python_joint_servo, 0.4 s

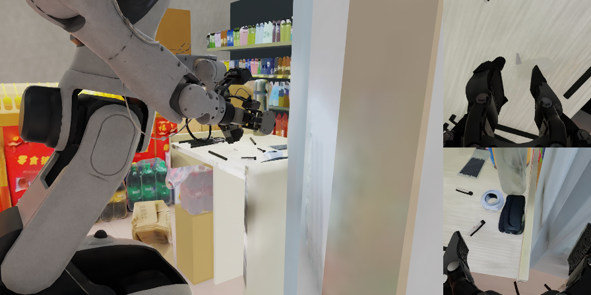R joints -138 -67 86 -113 -76 7 -20, 251 -254 133, 95 12 -28, 14 -99 3, 121. L joints 70 -83 -48 -85 78 -21 -67, 340 -5 38, 16 -30 -94, -87 -48 1, 27. Camera -322 -981 265, 52 83 -21, 85 -53 0
right.servo_j([-2.412, -1.169, 1.505, -1.971, -1.335, 0.123, -0.345])
right.gripper.move(0.121)
left.servo_j([1.226, -1.457, -0.833, -1.485, 1.360, -0.366, -1.169])
left.gripper.move(0.027)

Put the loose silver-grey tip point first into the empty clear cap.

left.servo_j([1.226, -1.474, -0.822, -1.409, 1.395, -0.343, -1.096])
left.gripper.move(0.019)
